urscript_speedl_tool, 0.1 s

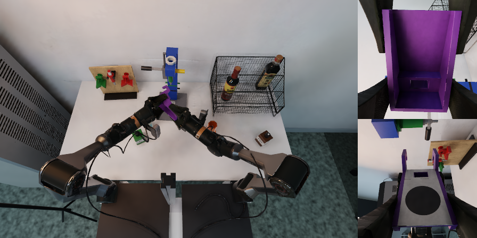R -12 677 381, -77 1 63, 0 100 -1, 65. L -49 676 425, 76 1 65, -2 100 1, 65. Camera 965, 2 89 46, 100 -2 0

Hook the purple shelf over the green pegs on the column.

speedl(in_tool([0.008, 0.000, -0.007, 0.00, 0.00, 0.00]), a=5) # right
rq_move(124) # right
speedl(in_tool([0.000, -0.003, -0.001, 0.00, 0.00, 0.00]), a=5) # left
rq_move(16) # left
